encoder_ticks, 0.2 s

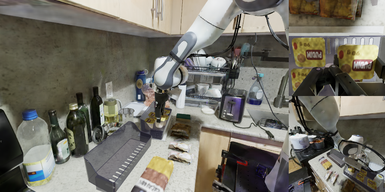R joints -6 22 -8 -125 2 148 -29, 555 -136 95, 2 -3 -100, -23 97 -4, 60. Camera 200 578 487, 52 -80 -31, -84 -55 1
1983,2299,1961,630,2070,3737,1718,60

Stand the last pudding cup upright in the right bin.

1961,2335,1984,628,2100,3790,1680,19
